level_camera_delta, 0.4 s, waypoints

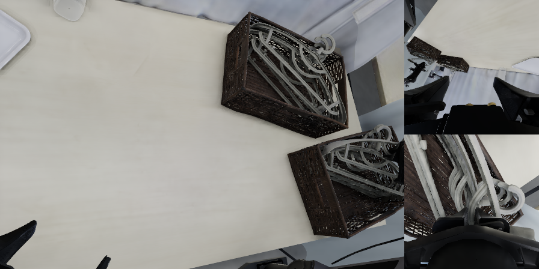R 851 494 202, 32 92 22, 34 -33 88, 11. L 25 439 -26, 51 57 65, -86 28 43, 99. Camera 684, 43 85 31, 89 -45 0

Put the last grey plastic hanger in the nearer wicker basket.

R506540500490503518489 L500500500500500500501
